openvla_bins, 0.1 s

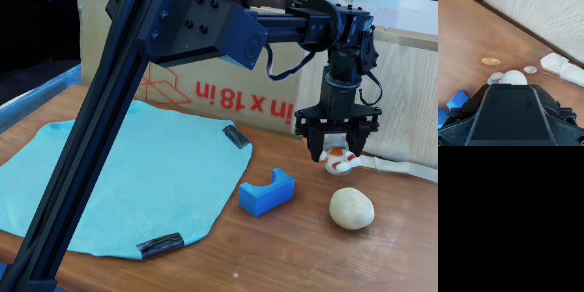R 138 4 670, 0 81 58, 100 -5 6, 40. Camera 426, 0 -82 -57

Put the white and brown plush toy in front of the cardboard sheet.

128 130 129 128 128 128 0
